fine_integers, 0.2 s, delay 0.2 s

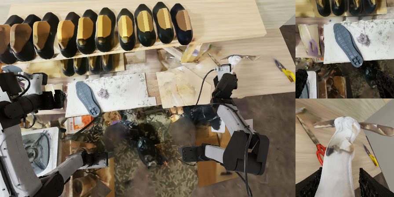R 392 -475 162, 69 -62 -37, -29 -71 65, 47. L 273 353 316, 49 0 -87, -1 -100 -1, 94. Camera 67 -20 878, 30 -2 -96, -6 -100 0
39188,-47480,16169,21103,435,10465,4720,27262,35319,31594,-30359,183,-7962,9400

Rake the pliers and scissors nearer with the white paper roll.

37844,-47515,13599,21542,584,9637,490,27254,35311,31616,-30357,187,-7975,9400
